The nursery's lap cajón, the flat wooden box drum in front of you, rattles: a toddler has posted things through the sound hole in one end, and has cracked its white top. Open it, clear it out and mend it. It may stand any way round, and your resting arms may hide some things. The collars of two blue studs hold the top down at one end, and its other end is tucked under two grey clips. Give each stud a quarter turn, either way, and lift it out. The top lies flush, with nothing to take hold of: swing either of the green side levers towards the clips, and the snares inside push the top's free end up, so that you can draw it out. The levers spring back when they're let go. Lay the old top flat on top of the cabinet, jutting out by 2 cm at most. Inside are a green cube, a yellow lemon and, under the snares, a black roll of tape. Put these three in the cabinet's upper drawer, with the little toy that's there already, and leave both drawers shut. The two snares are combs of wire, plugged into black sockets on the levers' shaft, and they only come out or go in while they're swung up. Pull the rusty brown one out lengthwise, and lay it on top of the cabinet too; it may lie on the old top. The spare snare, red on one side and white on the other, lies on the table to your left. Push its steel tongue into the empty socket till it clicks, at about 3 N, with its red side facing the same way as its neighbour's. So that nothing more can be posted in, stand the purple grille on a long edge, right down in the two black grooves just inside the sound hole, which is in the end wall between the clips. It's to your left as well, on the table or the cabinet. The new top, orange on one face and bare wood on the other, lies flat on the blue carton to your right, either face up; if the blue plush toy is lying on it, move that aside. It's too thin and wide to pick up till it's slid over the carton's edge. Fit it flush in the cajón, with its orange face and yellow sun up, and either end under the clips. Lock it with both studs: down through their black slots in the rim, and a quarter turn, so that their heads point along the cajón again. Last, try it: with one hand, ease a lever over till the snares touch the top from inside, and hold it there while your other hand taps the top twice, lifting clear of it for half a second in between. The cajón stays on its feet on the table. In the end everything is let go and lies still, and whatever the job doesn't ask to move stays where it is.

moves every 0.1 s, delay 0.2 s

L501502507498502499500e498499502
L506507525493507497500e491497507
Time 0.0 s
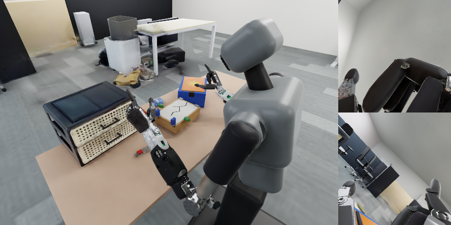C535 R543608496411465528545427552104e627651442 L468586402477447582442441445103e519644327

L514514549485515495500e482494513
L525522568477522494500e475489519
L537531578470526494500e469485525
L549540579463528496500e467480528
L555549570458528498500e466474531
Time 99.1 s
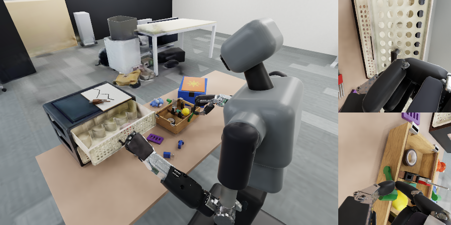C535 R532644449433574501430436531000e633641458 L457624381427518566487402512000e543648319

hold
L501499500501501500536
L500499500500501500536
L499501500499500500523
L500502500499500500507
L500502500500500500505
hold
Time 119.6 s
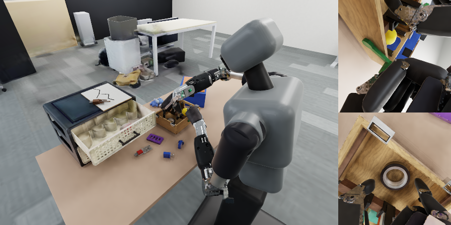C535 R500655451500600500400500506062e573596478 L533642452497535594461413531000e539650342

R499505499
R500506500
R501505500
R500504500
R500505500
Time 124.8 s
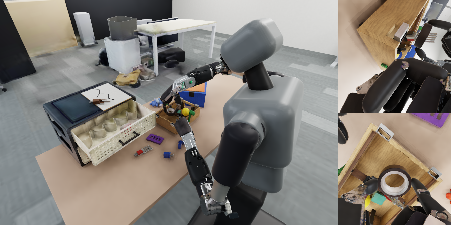C535 R500642451500600500400500506052e574588479 L518647434497535594461413531000e535648325

L496499493
L495489492
L494478490
L495484493
L498496497
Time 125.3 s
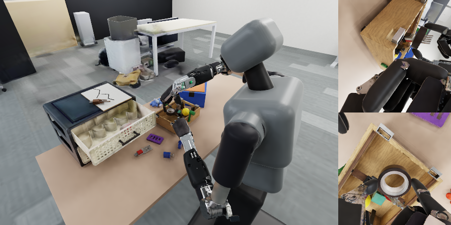C535 R500642451500600500400500506052e574588479 L516644430497535594461413531000e534648323

hold
hold
hold
R501500496497499500490e500502500
R503499487489497499490e503506502
R505496476479494499490e505512503
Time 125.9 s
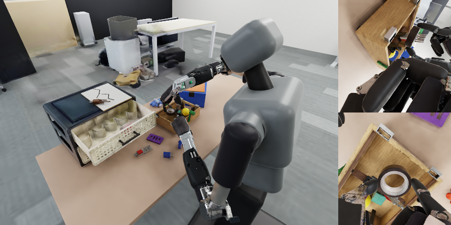C535 R500642451500600499400500506052e575589479 L516642429497535594462413531000e534647322

R506490468470492501490e509517504
R507481465463492503490e511521505
R506470469459492505490e513523505
R505461476457493509490e515524504
R504455487458496512490e516523503
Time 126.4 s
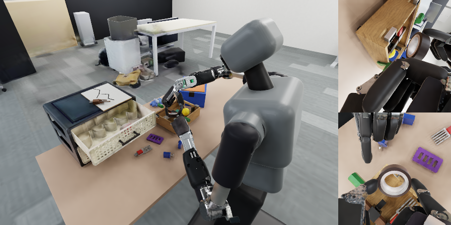C535 R503636436502586450400498492052e579596481 L516642429497535594461413531000e534647322

R504454498462498513490e516520503
R504459505468500513490e514516502
R503468508476501511490e511513501
R502481507486501507490e506508500
R501493503494500503490e503503500
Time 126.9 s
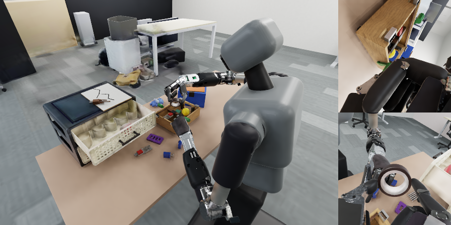C535 R505612433492530405405468498052e586606483 L516642429497535594461413531000e534647322

hold
hold
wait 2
L497498500501499503500e497499500
L491495501502498512500e487496498
L485489501503498524500e473492497
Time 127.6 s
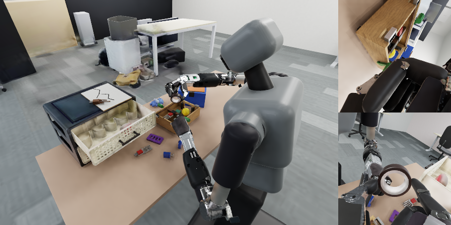C535 R506610433491525404406466500052e587608483 L515641429496534594462412530000e531646321

L480482501505498535500e462486496
L478474500508498543500e455480495
L481467499511501549500e451474496
L488463498512505552500e451468496
L494464496512507553500e454463497
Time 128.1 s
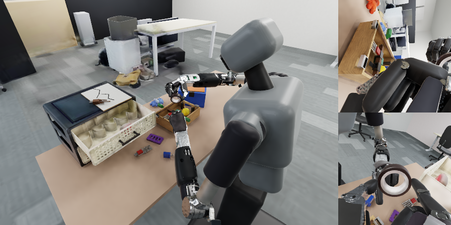C535 R506610433491525404406466500052e587608483 L505629429476510596526405516000e515638319

L500468493512510551500e460461496
L503475491510512547500e467461496
L504482491507511540500e474465497
L504489492504509530500e483473497
L503495495502506518500e491484498
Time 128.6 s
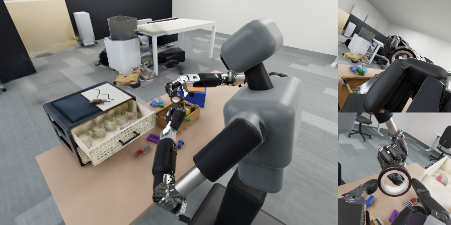C535 R506610433491525404406466500052e587608483 L505614425501476597591461489000e496621317

L501499498501502507500e496494500
hold
hold
hold
hold
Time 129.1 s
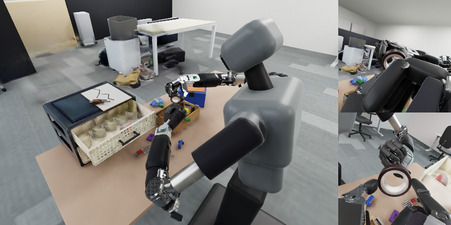C535 R506610433491525404406466500052e587608483 L505612423510474596596476484000e492615316

L500501501499500500540
L500501501499500500540
L500501500500500500540
L500500500500500500540
L500500500500500500534
L500500500500500500517
L500500500500500500507
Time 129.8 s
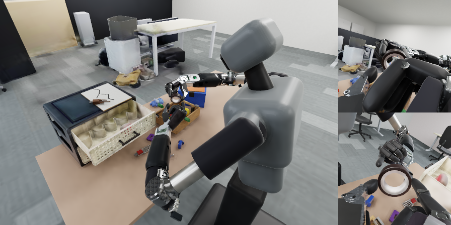C535 R506610433491525404406466500052e587608483 L505612423510475596596476484070e492615316

hold
hold
L500499504
L500498508
L501497509
L501498508
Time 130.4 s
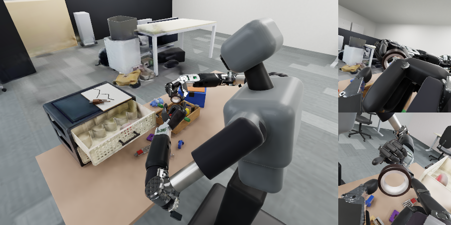C535 R506610433491525404406466500052e587608483 L505612425510475596596476484074e492615317

L501498507
L501498506e495495507
L501499506e494494506
L500499506
L500498505
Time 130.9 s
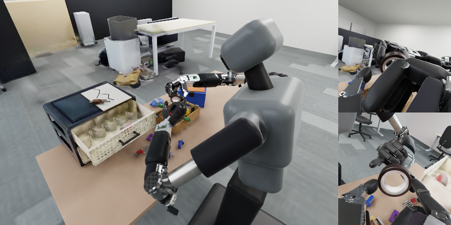C535 R506610433491525404406466500052e587608483 L506611428510475596596476484074e490615321

L501498504
L501499504
L500499504
L500499504
L501499504
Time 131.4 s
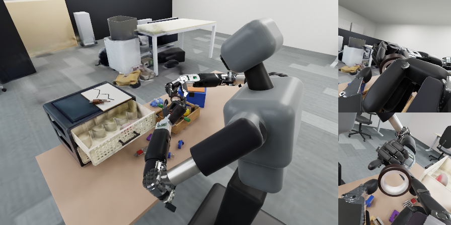C535 R506610433491525404406466500052e587608483 L506611430510475596596476484074e489615323

L501499504e496494504
L500499504e495494504
L500499504
L500499504499500500500
L501499504
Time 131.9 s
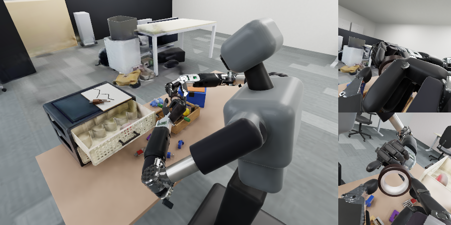C535 R506610433491525404406466500052e587608483 L506610432510475596596476484074e488614325

L500499503
hold
hold
hold
hold
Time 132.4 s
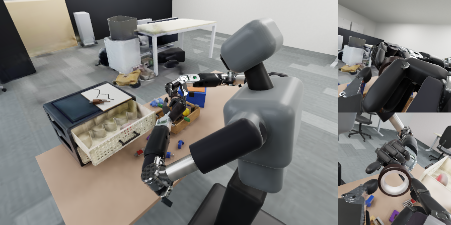C535 R506610433491525404406466500052e587608483 L506610433510476597596476484074e488614326

L500499500500500500460
L500500500500500500460
L500500500500500500460
L499500500500499500460
L499500500500499500460
L500500500500499500460
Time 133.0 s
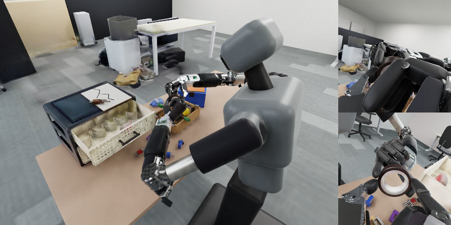C535 R506610433491525404406466500052e587608482 L506610433510476596596476484052e488614326

hold
hold
hold
hold
R500500500500501500523
R500500500500500500523
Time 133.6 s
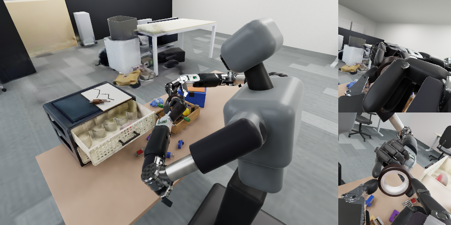C535 R506610433491525404406466500052e587608483 L506610433510476597596476485052e488614326

R500500500500500500517
R500500500500500500506
hold
hold
R501498506
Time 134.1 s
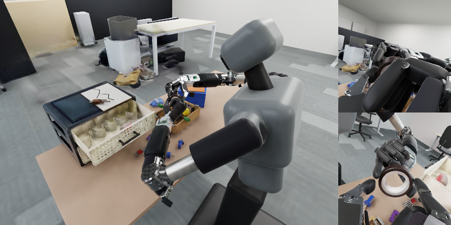C535 R506610433491525404406466500061e587608483 L506610433509476597596476485052e488614326

R501496512
R501495516
R501496515
R501496514
R501496513
R501496512e503489504
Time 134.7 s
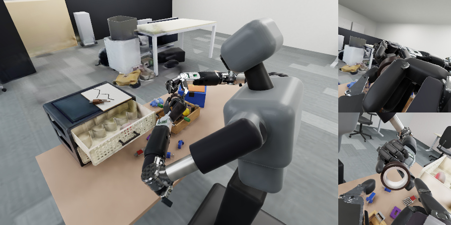C535 R506608439492525403406466499061e589606484 L506610433509476597596476485052e488614326

R508487522e509483507
R514478532
R508485521
R502495507
R500500501
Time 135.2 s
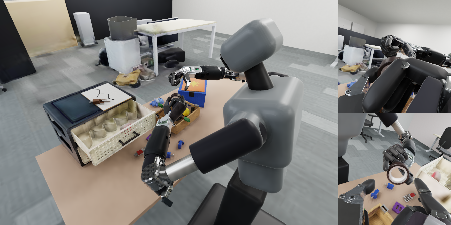C535 R510602449492525403406466499061e592601486 L506610433509476597596476485052e488613326

hold
L493483495
L486466490
L483458489
L485460489
L485460488
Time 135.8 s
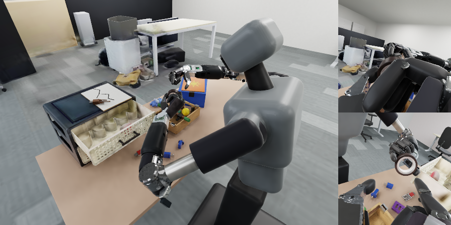C535 R510602449491525404406466500061e593601486 L501599430509476597596476485052e486608323

L484459488
L491476493
L498493498
hold
hold
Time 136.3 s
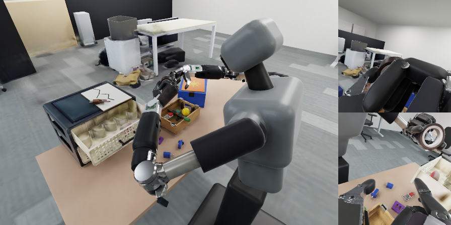C535 R510602450491525404406466500061e593601486 L496585426509475597596476485052e485600319

L501501502499501500490e499499502
L501503507495500498490e497494505
L499505513490499495490e494488509
L499507517485498494490e493482512
L497510519481496494490e492476515
L495513519477494495490e492470516
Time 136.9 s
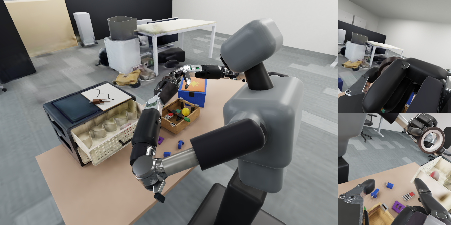C535 R510602450491525404406466500062e593601486 L496587430508486599595470488052e483597322

L492515517474492496490e494465517
L488515512472491498490e496461516
L482514506471489500490e499459514
L476509499472486502490e503458511
L472503492472484503490e506458508
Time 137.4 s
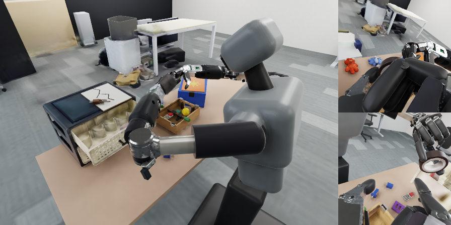C535 R510602450491525404406466500062e593601486 L491596438492538592590463523052e481578330

L470497486474483503490e509459505
L469489482478484504490e511462502
L470484478480484504490e512466499
L473480477483485503490e513470497
L478479478487487502490e512475496
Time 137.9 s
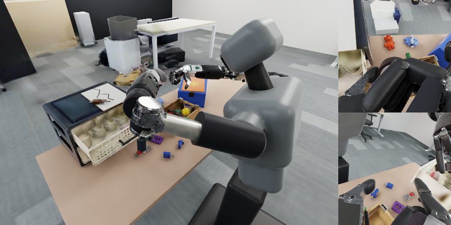C535 R510602450491525404406466500062e593601486 L478596431469572562580484558052e484560333

L482480480490489502490e511480495
L487483485493493502490e508486496
L492489491497496501490e505492497
L496495497e502497499
L498498499
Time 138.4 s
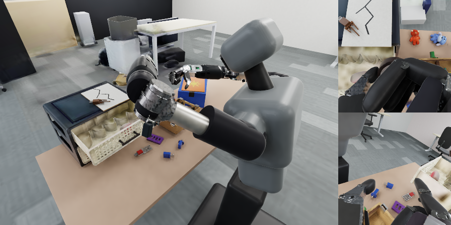C535 R510602450491525404406466500062e593601486 L469588421457582539568500574052e489550331

hold
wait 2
L472520482493495500490e498505498
L418564431477484500490e493516492
L433554441481486500490e494513492
L435560413476484498490e494515490
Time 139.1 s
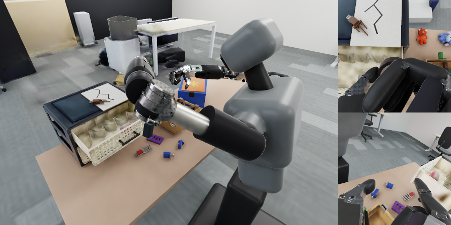C535 R510602450491525404406466500062e593601486 L453598409454586522560512579052e489551330

L442556405474486497490e495515491
L466534438484489498490e497509493
L495506490497498500490
L500500501
hold
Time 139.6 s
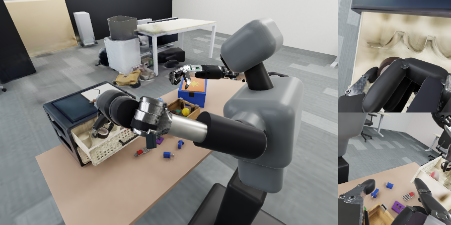C535 R510602450491525404406466500062e593601486 L432617379455588488545534582052e486556326

hold
L500503501
L500506501
L500507500
L500507500
L500507500
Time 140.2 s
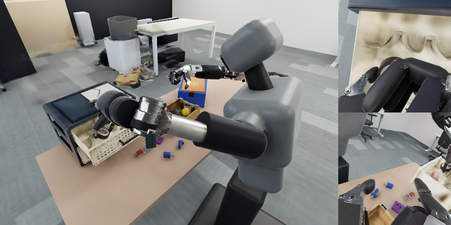C535 R510602450491525404406466500062e593601486 L432619379455588488545534582052e486557327

L500506499
L500505499
L500505500e501495505
L501505500e501495506
L500503500
